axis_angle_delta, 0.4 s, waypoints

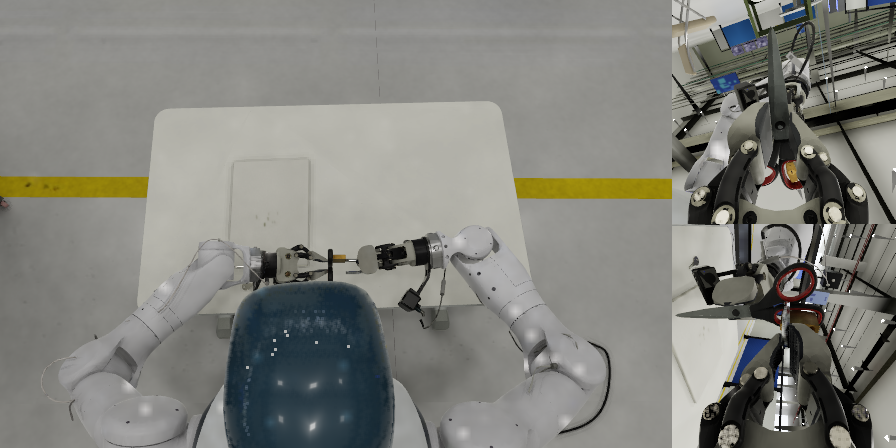R 368 -83 219, -19 98 -3, -17 0 99, 6. L 377 -7 150, 7 -98 -18, 96 1 28, 16. Camera 29 -18 1306, 36 -1 -93, 2 -100 2

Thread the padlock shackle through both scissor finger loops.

right gripper: 0.0
left position: 0.3 -1.3 0.0; rotation: 0.20 -0.97 -0.13 2.5; gripper: 0.0
